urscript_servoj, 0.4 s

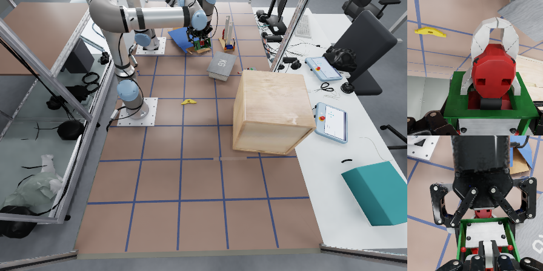R joints 108 -84 89 -95 -69 -90, 443 4 309, -14 35 -93, 95 32 -2, 11. L joints -91 -90 -135 -12 36 -130, 440 9 253, 30 -82 -50, 94 35 -2, 80. Camera 421 -1124 993, 3 49 -87, 100 -3 2
servoj([1.8770, -1.4575, 1.5583, -1.6499, -1.2059, -1.5778]) # right
rq_move(223) # right
servoj([-1.5925, -1.5789, -2.3490, -0.2082, 0.6296, -2.2759]) # left
rq_move(25) # left

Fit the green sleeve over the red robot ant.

servoj([1.8786, -1.4585, 1.5627, -1.6537, -1.2059, -1.5762]) # right
rq_move(162) # right
servoj([-1.5923, -1.5789, -2.3487, -0.2067, 0.6263, -2.2752]) # left
rq_move(143) # left
